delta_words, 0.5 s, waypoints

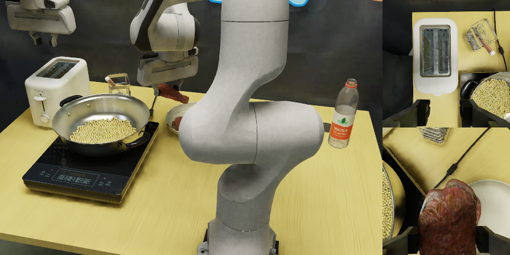R -73 590 1113, -8 99 -6, 79 10 60, 57. L -436 453 1160, 0 100 0, 97 0 -24, 35. Camera 745, 0 55 84, 100 0 0

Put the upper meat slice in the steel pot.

R left 129 up 25 near 77 tipaway 2 tipright 3 close 6 L right 0 open 1
